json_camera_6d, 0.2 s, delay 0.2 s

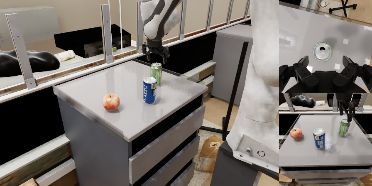R 93 -174 1140, 16 70 69, 87 24 -44, 85. Camera 545, 0 -88 -48
{"arm": {"position": [0.093, -0.174, 1.140], "rotation": [0.472, -0.672, 0.571, 0.867, 0.236, -0.438], "gripper": 0.085}}

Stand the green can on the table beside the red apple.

{"arm": {"position": [0.086, -0.175, 1.148], "rotation": [0.463, -0.663, 0.588, 0.874, 0.230, -0.428], "gripper": 0.085}}
